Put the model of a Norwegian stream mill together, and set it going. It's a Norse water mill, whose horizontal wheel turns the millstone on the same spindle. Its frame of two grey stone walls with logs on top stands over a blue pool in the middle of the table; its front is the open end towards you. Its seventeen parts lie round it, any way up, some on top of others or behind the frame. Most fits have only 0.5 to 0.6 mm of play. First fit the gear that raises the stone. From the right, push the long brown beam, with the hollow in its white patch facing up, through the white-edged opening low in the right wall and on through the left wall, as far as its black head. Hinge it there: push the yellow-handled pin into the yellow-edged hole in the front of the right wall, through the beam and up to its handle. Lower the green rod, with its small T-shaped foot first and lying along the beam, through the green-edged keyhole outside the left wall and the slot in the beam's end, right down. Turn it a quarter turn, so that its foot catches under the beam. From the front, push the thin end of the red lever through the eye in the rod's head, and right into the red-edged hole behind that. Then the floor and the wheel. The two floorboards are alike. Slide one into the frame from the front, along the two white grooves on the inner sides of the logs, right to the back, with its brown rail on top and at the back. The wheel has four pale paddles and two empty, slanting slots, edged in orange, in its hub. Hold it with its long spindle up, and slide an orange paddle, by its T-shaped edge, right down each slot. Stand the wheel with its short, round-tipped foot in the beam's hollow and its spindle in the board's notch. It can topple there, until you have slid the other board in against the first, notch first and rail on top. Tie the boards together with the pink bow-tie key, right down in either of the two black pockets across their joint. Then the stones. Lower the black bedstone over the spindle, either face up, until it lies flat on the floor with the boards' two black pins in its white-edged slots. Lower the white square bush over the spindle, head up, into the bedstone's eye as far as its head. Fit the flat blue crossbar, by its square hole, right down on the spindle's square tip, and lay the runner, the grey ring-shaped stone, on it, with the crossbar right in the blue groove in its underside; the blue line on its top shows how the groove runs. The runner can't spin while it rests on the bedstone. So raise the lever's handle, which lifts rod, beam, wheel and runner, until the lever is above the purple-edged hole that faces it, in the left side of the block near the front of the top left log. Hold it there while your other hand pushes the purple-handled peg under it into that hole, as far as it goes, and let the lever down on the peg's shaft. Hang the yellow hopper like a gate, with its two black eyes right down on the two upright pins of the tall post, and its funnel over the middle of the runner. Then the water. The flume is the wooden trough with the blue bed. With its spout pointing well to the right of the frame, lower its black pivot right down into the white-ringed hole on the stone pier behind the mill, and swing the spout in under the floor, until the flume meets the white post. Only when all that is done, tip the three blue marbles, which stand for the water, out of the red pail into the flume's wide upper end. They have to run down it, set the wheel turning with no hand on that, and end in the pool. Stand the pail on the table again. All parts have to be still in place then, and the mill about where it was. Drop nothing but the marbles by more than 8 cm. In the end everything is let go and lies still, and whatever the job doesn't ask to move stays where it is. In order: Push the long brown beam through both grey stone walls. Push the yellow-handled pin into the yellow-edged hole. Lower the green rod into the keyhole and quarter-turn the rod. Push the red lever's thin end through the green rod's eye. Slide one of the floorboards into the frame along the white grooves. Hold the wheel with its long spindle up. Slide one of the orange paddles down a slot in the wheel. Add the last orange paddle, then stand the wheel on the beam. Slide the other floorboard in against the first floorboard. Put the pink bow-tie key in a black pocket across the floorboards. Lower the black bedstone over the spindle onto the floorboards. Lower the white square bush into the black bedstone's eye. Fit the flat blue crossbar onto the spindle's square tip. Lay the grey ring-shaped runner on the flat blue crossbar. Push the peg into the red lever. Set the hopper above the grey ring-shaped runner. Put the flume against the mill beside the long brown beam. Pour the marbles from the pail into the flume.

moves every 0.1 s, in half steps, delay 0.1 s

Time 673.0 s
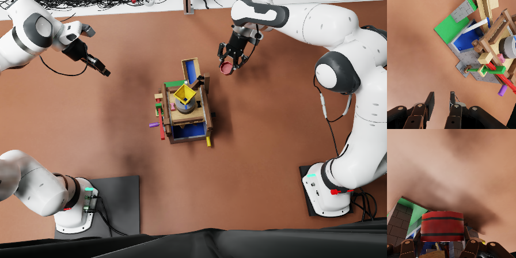C569 R532761417467580451578495438057e606652356 L411726393551584484567449446027e366623293

R513592482461498538490
R505568493469498530490
R498558503473498528490
R493550507477498525490
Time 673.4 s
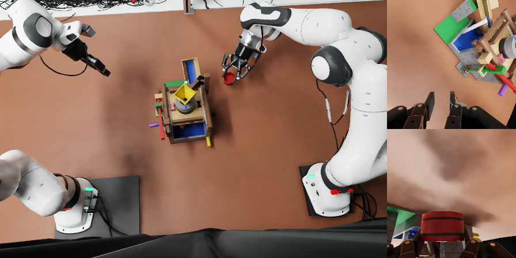C569 R536774412455564437580497440057e610662366 L411726393551584484567449446027e366623293

R491546509478500524490
R494546508483500517490
R496542509488500511490
R497536508493500507490
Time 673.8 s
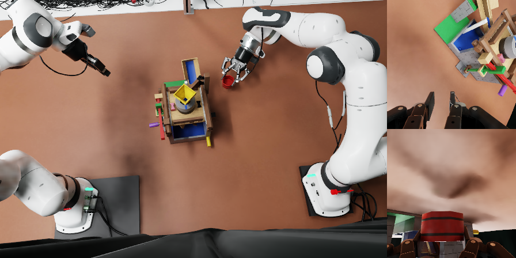C569 R535780412450553432580499440057e611672372 L411726393551584484567449446027e367623293

R497524508494500505490
R498520506495500504490
R501520506
R502524504
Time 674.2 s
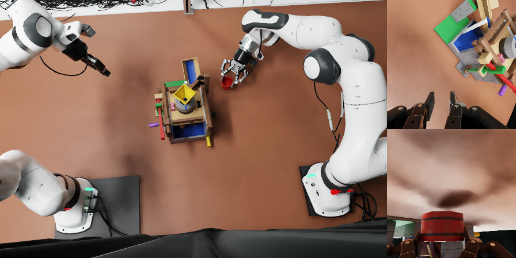C569 R534783413449552431580499440057e611677374 L411726393551584484567449446027e367623293

R503526502
R504524501
R504518501
R504514501
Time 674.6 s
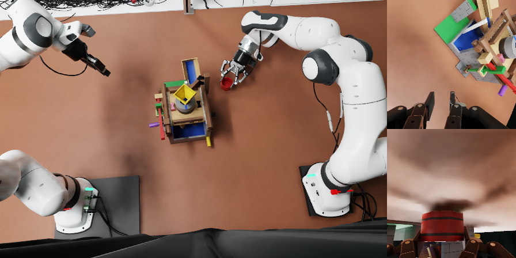C569 R534785413449551431580499440057e611678374 L411726393551584484567449446027e367623293

R503510502
R503510502
R504510501
R504510501
